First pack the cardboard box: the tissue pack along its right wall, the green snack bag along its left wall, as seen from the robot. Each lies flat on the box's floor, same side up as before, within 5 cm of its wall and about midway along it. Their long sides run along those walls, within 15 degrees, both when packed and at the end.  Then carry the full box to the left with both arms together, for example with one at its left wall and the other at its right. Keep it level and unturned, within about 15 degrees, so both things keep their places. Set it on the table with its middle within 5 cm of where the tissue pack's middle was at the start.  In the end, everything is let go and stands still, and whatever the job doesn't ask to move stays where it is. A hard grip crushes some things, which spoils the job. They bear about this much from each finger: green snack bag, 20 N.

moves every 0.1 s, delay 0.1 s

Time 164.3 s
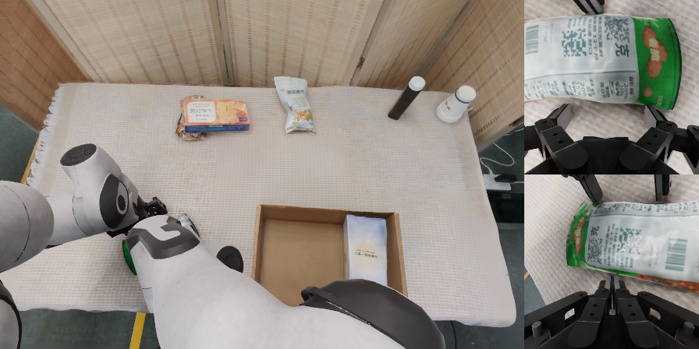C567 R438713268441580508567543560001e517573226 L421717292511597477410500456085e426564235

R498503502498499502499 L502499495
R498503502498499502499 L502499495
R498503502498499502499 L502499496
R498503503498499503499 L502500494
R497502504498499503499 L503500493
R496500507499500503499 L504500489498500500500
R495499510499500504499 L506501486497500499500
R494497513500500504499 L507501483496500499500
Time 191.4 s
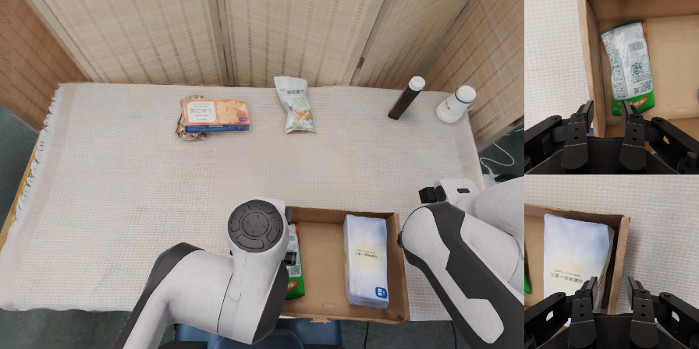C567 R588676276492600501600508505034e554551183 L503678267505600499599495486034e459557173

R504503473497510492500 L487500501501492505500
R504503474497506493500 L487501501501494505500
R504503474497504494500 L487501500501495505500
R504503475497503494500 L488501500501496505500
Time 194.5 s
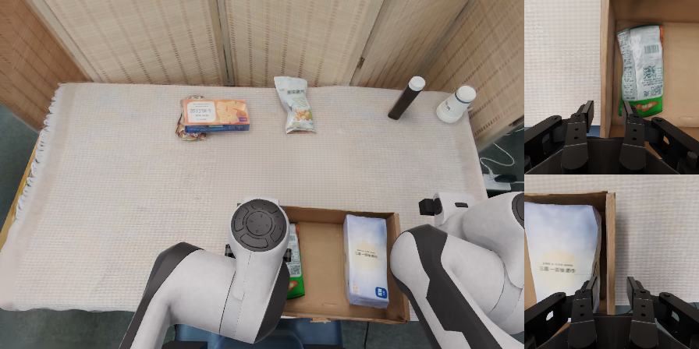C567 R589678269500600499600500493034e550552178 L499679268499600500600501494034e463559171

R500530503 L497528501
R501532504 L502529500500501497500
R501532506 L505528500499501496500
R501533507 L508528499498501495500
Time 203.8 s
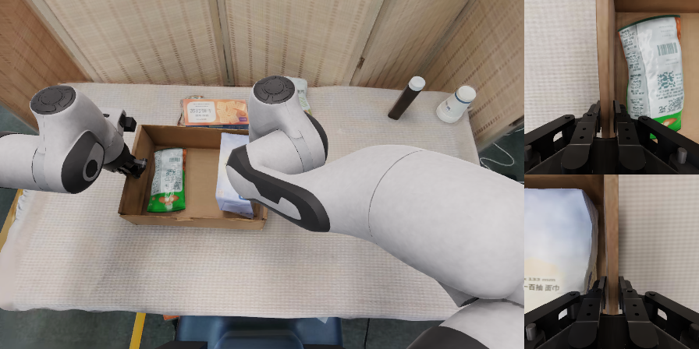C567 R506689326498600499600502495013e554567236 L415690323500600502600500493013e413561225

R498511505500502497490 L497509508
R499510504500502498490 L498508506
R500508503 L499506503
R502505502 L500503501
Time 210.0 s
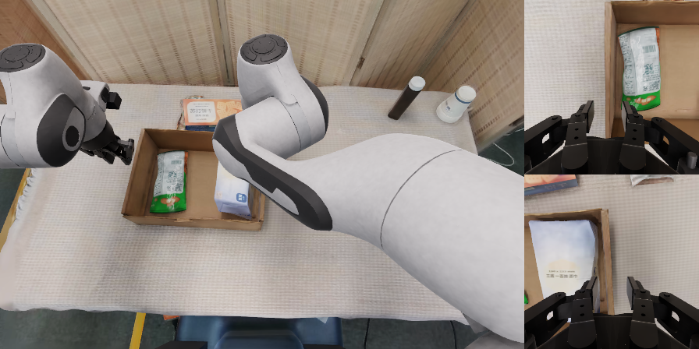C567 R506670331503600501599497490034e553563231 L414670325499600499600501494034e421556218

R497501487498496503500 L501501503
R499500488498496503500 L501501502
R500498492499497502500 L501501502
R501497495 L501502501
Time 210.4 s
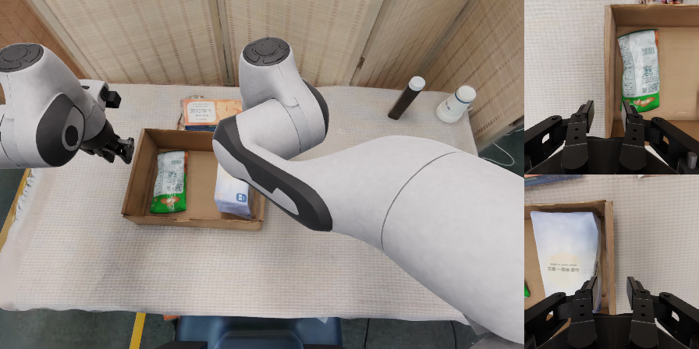C567 R505671329501600499600499492034e554563230 L414670325500600500600500494034e421556218

R501497498 L501502501
R500497498 L501502501
R500498498 L501502501
R500498499 L501502501
R500498499 L501502501
R500498499 L501502501
R500498499 L501502501
R500498499
R500498499
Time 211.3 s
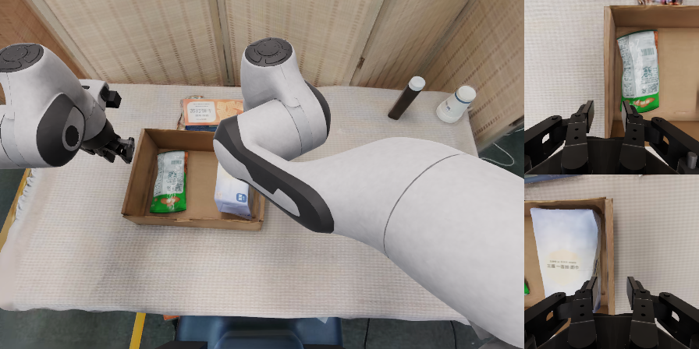C567 R505670328500600499600500493034e554562230 L414670326500600500600500494034e421557218

hold
hold
hold
hold
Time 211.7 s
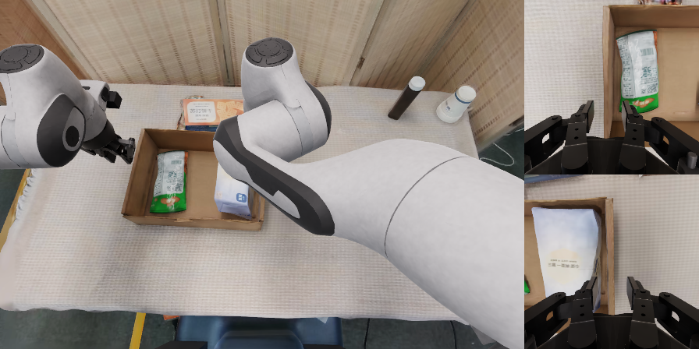C567 R505670328500600499600500493034e554562229 L415671326500600500600500494034e421557218

hold
hold
hold
hold
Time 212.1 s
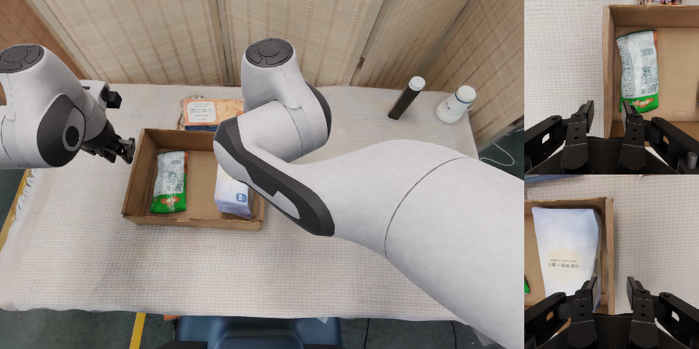C567 R505670328500600499600500493034e554562229 L415671326500600500600500494034e421557218

done
